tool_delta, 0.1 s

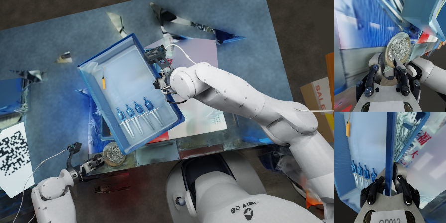R -97 704 203, -53 81 25, 78 35 51, 7. L -379 872 -114, 49 78 37, 75 -60 27, 24. Camera 896, -9 99 12, 100 9 0

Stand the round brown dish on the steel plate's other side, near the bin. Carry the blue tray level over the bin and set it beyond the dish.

R503496504499500500493 L498499501500499500501
